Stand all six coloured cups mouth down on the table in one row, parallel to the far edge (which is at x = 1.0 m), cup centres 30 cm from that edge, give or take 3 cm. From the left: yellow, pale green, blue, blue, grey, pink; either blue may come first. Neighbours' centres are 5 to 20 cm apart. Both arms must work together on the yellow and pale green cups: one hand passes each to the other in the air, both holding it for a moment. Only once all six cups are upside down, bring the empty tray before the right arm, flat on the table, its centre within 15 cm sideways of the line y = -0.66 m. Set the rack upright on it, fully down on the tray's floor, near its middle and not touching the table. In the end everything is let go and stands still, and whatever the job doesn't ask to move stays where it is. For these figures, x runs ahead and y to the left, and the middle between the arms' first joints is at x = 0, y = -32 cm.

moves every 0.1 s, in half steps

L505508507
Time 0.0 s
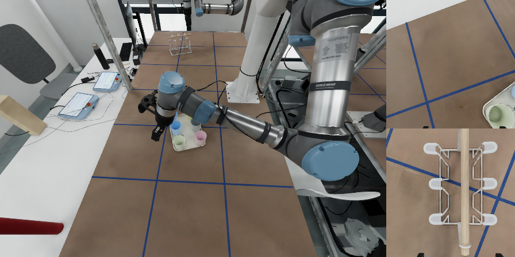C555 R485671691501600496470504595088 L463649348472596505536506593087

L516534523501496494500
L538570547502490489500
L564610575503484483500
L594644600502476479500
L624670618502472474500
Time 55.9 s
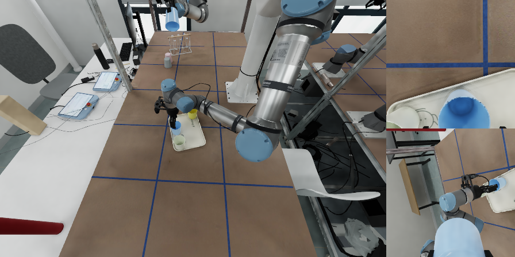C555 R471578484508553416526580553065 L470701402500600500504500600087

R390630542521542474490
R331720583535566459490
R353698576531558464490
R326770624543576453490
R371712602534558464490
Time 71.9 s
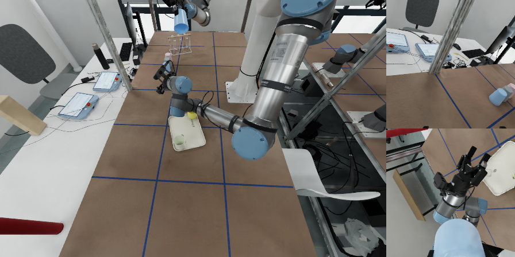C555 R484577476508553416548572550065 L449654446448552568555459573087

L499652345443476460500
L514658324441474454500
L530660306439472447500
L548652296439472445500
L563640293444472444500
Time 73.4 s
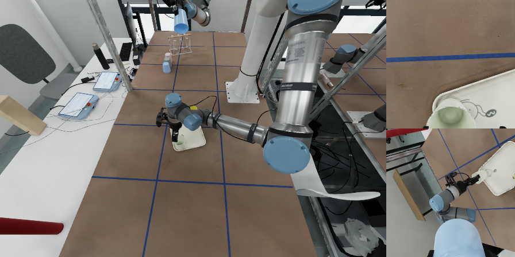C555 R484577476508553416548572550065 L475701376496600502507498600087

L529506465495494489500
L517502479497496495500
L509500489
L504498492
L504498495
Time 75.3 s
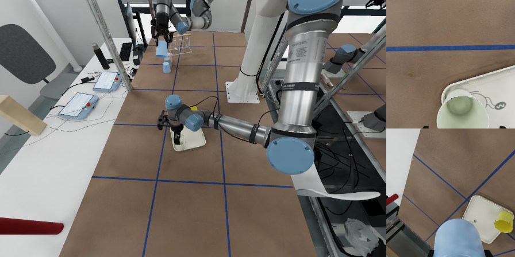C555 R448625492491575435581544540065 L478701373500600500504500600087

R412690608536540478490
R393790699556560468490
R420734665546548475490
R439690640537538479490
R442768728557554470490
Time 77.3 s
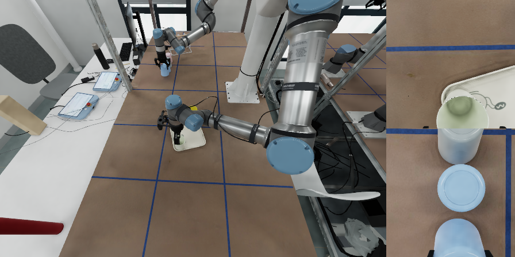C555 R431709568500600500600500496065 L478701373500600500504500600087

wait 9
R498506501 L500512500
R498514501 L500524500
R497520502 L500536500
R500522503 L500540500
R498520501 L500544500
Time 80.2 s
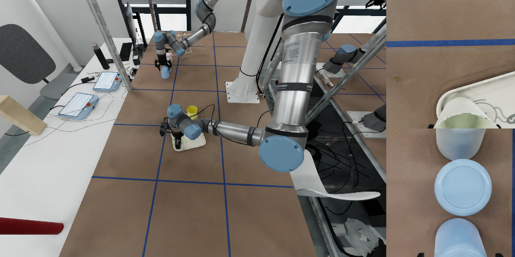C555 R431715568500600500600500496087 L478716373500600500504500600076

R502458499 L498456501
R508426490495496503500 L499428516503504505490
R512400486491494504500 L496406529508508511490
R520384476482488510500 L495394559516518523490
R529376468476482514500 L493386585522524531490
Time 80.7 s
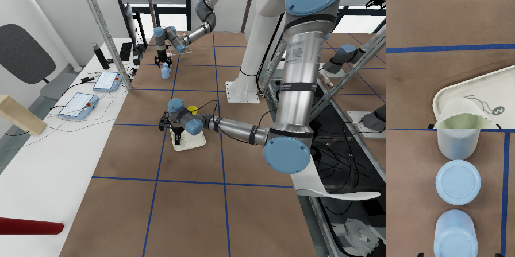C555 R432705566498600496600502498087 L478706377496600503508497600076

R534376462473478517500 L491386606527530539490
R537378459469476519500 L491386621533532543490
R540378455469474519500 L493388629536534545490
R540380455469474519500 L493390634536534545490
R541380454469474519500 L494390635539534546490
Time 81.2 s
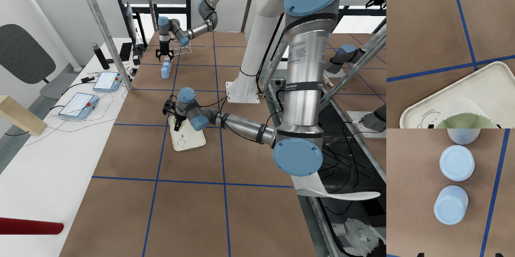C555 R438687559491598481599511510087 L476689394476595522526484595076

R541382454469472519500 L496388637541532545490
R541382454469472519500 L496388637543532544490
R541382454470472521500 L496388637544530542490
R541382454470470521500 L496388637546530541490
R541382454470470521500 L494388638547530540490
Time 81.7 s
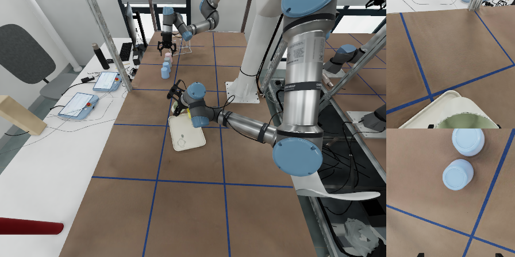C555 R444670551485592464595523521087 L475673415462580547546473584076

R541382454473470521500 L495388640550530541490
R543382453473470521500 L494390638549528539490
R543382453473470521500 L494390638551528538490
R543382453473470521500 L496390637552528537490
R544382455474468523500 L496388637553528534490
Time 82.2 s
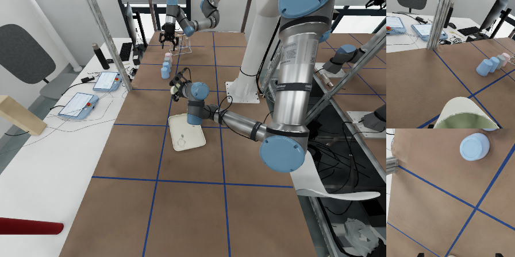C555 R450654545483585450588536530087 L475658434457559569563465569076

R542382456476468522500 L497388636554528533490
R542382456477468523500 L497388636554528533490
R542382456477468523500 L497388636555528530490
R543380453477468523500 L496388634557528529490
R543378453477468523500 L496388634557528526490
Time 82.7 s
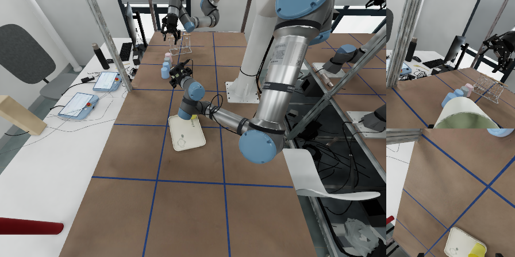C555 R456637538483576437578549539087 L474641454461529587578460548076

R545378452478468525500 L496388634557528526490
R545380452480466524500 L497388636559528525490
R545380452481466525500 L497388636558528523490
R543380453481466525500 L499388635559530522490
R543380453481466525500 L499388635558530520490
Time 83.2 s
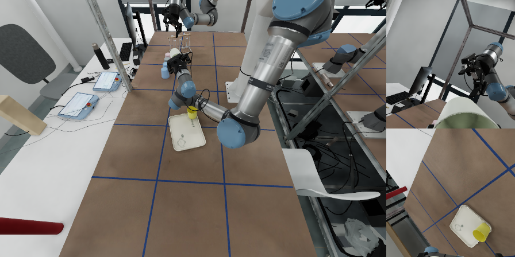C555 R463620530486567427564563545087 L473625475473497596589460523076

R543380453481466525500 L498388633560530519490
R543380453482466527500 L498388633559532518490
R544382455484466526500 L498388633559532518490
R541390457486468525500 L499394625555530516490
R539398461487470524500 L499400618552528515490
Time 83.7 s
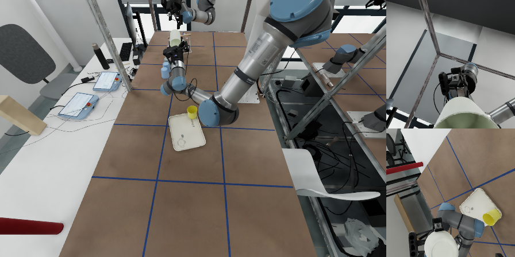C555 R469603523492558419546574549087 L473608495491466594594466497076

R532414468489476520500 L500418598544524511490
R525430473491480516500 L499432579536520509490
R516452484494488512500 L501454553525514504490
R509468489496492508500 L501470533514508502490
R504482495498496504500 L501484519508504501490
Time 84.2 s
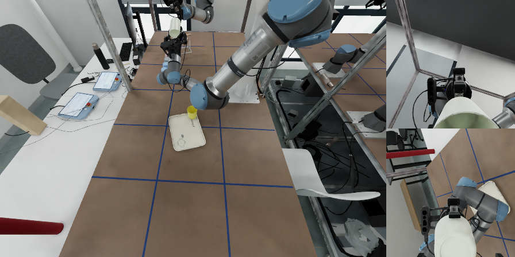C555 R474592518496553416534580549087 L473598507503448586594473481076

R502490499 L500492510
R498494501 L499496506
R498496501 L500498503
R498496501
hold
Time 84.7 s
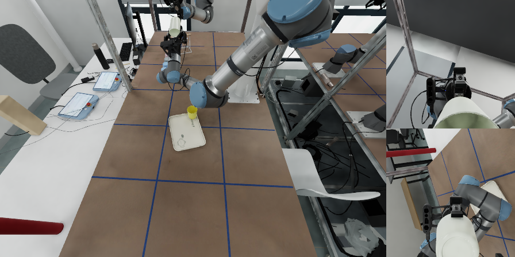C555 R474591518497553415533581549087 L473597508503447585594474480076

hold
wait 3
R499506491 L500494510
R497512482 L501488519
R496514476500500500492 L501482526
R495518469500500500492 L502478530
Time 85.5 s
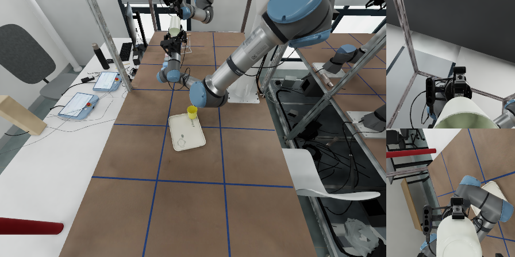C555 R473591517496553415533581549087 L473596510503447585594474480076

R497514475500500500485 L503482525
R499512481500500500485 L503488518
R501508487500500500486 L501492512
R501506492500500500487 L502496506
R501504494500500500486 L501496504
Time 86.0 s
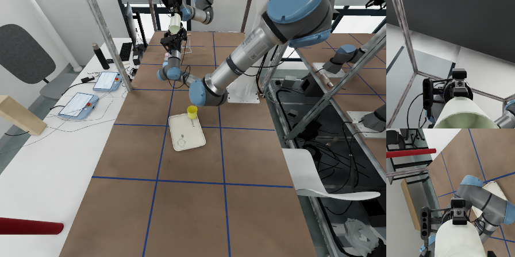C555 R473593515496553415533580549070 L473594512503447585594474480076

R502502496500500500487
R500502497500498500477
R502500499500498500477
R502500499500500500460
R500500500500500500460
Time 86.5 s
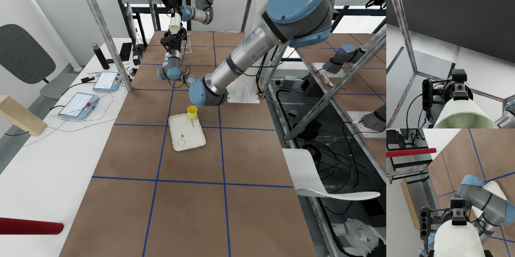C555 R473593514496553415533581549064 L473594512503447585594474480076

R500500500500500500460
hold
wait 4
L500502500500500500514
L500502500500500500512
L500502500500500500512
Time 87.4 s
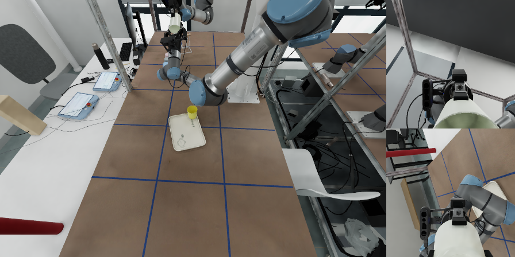C555 R473593514496553415533581549064 L473594512503447585594474480076

L500502500500500500512
R500482500 L500492486500500500511
R500462500 L498482470
R501436502 L496468449
R500412503 L495458430
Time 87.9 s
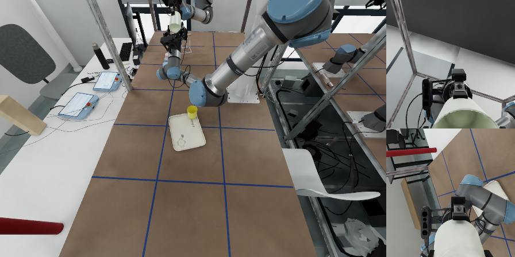C555 R473589514497553415533580549064 L473592510503446584594474480087

R500410503 L494456429
R500412503 L495458430
R500436503 L496470449
R500458503 L498482465
R498476504 L497490478
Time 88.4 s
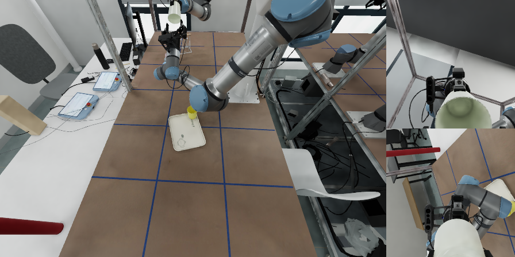C555 R473579514497553415533581549064 L473586502503446584594474480087

R498488504 L498496487
R498494504 L498500490
L498500494
L498502497
hold
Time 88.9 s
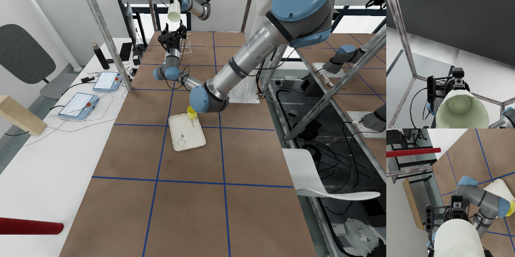C555 R473577514496553415533581549064 L473586501503447584594474480087

hold
hold
hold
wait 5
L499504506496500498500
L494510512492498496500
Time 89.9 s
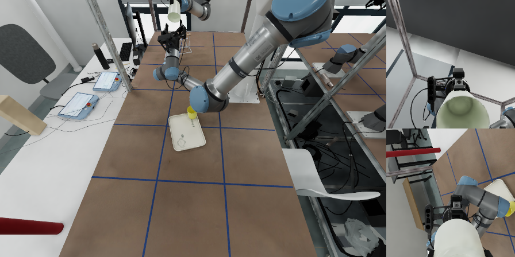C555 R473578514496553415533581549064 L472586501503447585594474480087

L488520518487494492500
L483530524482492488500
L476544529478488486500
L472556534471486483500
L467570537466482480500
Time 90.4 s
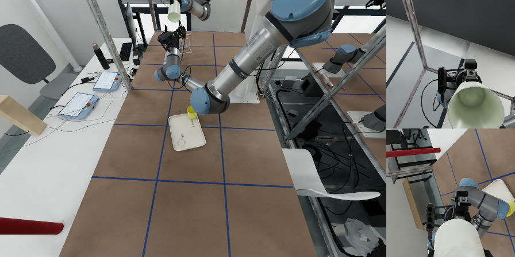C555 R473578514496553415533581549064 L470590505496455589594467487087

L463582538461480479500
L460596537456478475500
L459608536453478472500
L460622530449476469500
L460636523446476467500
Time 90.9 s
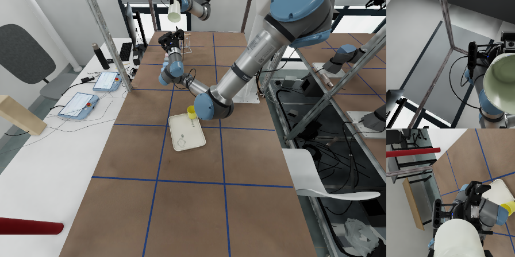C555 R473578514497553415533580549064 L464602511483475595589456504087

L463648514443474467500
L467660501440474463500
L470672489438474463500
L478680476435472460500
L487688460434472458500
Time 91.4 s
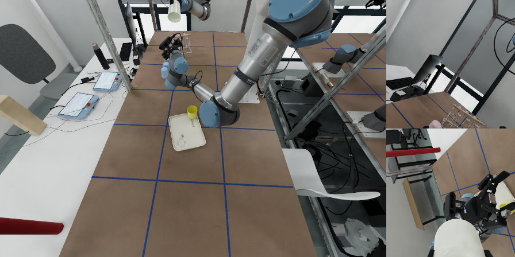C555 R473577514497553415533581549064 L458628512467512594576445534087

L497692443433472456500
L509694428433474456500
L520694413432474455500
L531690398432474455500
L543684383432474455500
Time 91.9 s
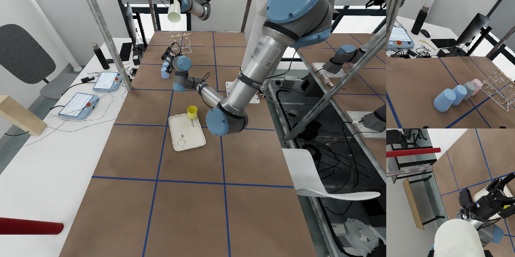C555 R473577514496553415533581549064 L459656502463551577557447563087

L553676370434476454500
L564666361435476455500
L574654351436476454500
L582642345438476456500
L590626342440478456500
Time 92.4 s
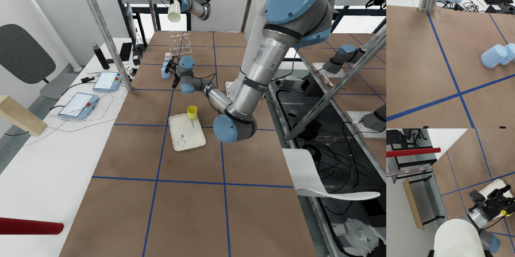C555 R473577514496553415533581549064 L468681482470581551537461584087

L596612340443478460500
L600596343445480460500
L599582345449480462500
L600570353453480464500
L595556360457482466500
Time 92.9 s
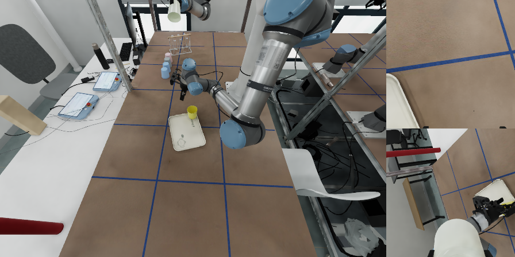C555 R473577514496553415533581549064 L482695459484596523521480596087

L591546371461484471500
L583534384465486474500
L574526397470488477500
L564520414475488481500
L551514430480490485500
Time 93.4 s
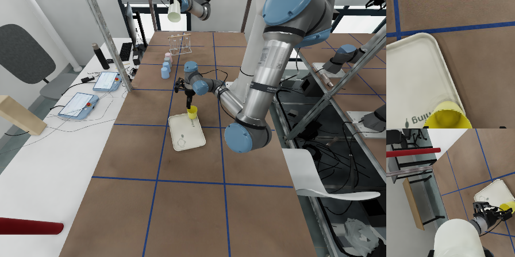C555 R473577514496553415533581549064 L494700443496600505513495599087

L538508449485494489500
L525506466490496492500
L515502480495498496500
L509502489
L505500494
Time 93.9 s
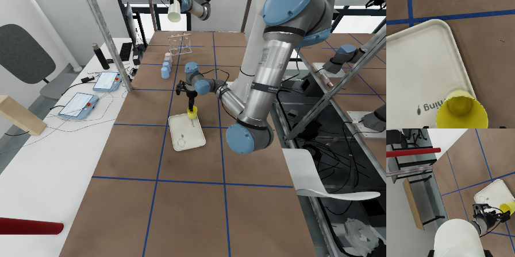C555 R473577514496553415533581549064 L498701439499600500510500599087

L504500495
L502500496
hold
hold
hold
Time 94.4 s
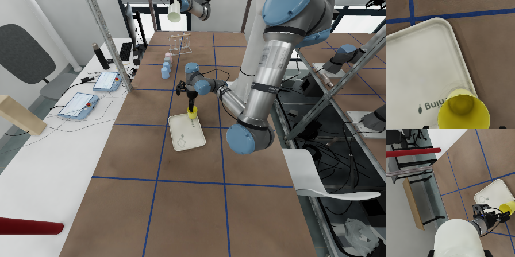C555 R473577514496553415533581549064 L498701438500600500510500599087

R482514495502506496490
R435556484507520483490
R370626474516542464490
R303720469529568443490
R328698474526560450490
R372658484521546464490
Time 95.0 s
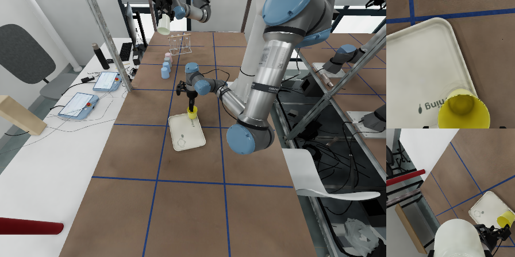C555 R456593511490560421554570546064 L498701438500600500510500599087

R355724501532560456490
R391678505526546465490
R361786531545568449490
R394734530537554459490
R389830568555572449490
